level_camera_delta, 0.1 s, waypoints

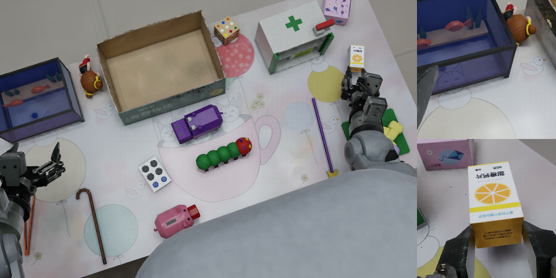R 393 1165 459, 11 50 86, 99 -1 -12, 36. L -373 988 216, -1 59 81, 100 -1 2, 88. Camera 1221, 0 97 22, 100 0 0

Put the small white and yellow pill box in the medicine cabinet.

R483501474500491500464
